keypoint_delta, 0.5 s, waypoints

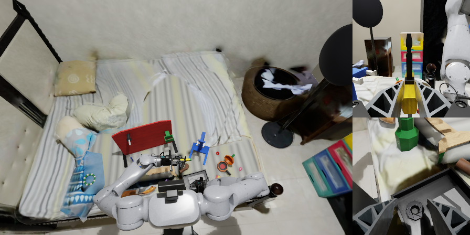R 85 1448 309, -68 71 17, 25 1 97, 37. L 22 1169 421, 99 11 10, 10 0 -100, 14. Camera 1524, -2 84 55, 100 2 0

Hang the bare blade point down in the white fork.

R518323545468456486461465487 L500500500499500514501500486
